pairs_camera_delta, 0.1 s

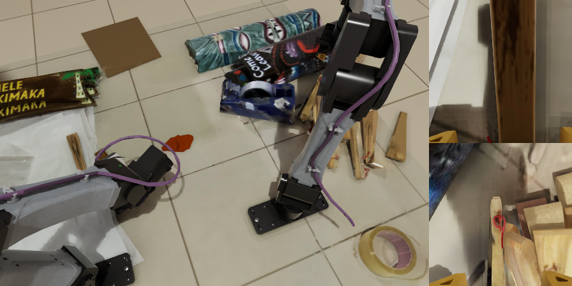R 329 -235 766, 11 30 95, 89 39 -23, 36. L -226 124 716, -35 13 93, 74 -57 36, 52. Camera 697, -1 -50 -86

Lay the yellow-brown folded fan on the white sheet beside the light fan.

R: position x=-2 y=+5 z=+14 rotation rx=-3.8 ry=-1.4 rz=+0.2 grip=+1 | L: position x=+2 y=-2 z=+7 rotation rx=+0.5 ry=+1.0 rz=+0.0 grip=-1
